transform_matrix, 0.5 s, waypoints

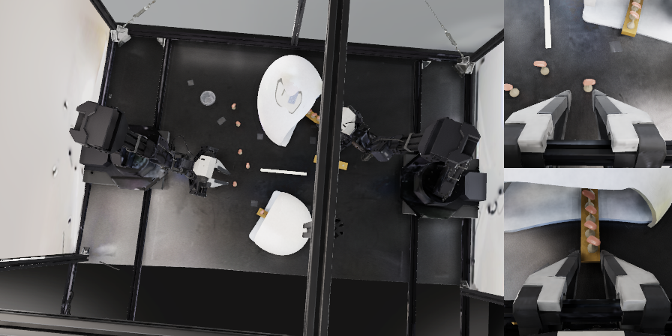R 171 -107 27, 43 68 -60, 85 -53 2, 23. L -40 177 48, -11 -77 -63, -99 14 0, 23. Camera -212 64 1488, 15 2 -99, 10 -100 -1
right matrix: 0.298 0.850 0.435 0.171 0.515 -0.527 0.676 -0.107 0.803 0.022 -0.595 0.027; gripper: 0.023
left matrix: -0.088 -0.990 -0.107 -0.040 -0.624 0.138 -0.769 0.177 0.777 -0.001 -0.630 0.048; gripper: 0.023

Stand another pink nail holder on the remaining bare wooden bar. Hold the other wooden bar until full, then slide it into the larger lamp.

right matrix: 0.292 0.849 0.440 0.179 0.507 -0.527 0.681 -0.093 0.811 0.024 -0.585 0.027; gripper: 0.000
left matrix: -0.086 -0.991 -0.106 -0.040 -0.623 0.137 -0.770 0.177 0.778 0.000 -0.629 0.048; gripper: 0.024
